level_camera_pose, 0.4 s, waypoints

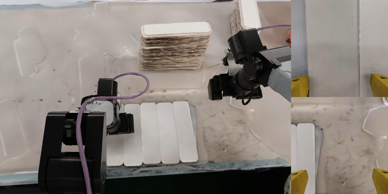R 243 591 489, -3 90 42, 100 1 6, 77. L -97 748 470, 7 93 37, 99 -9 5, 70. Camera 769, 0 78 63, 100 0 0
R561648372497590542600501506077 L476687367507593537599491505070

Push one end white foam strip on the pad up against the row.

R562644371497589545600500506078 L475688367505593536599492507070
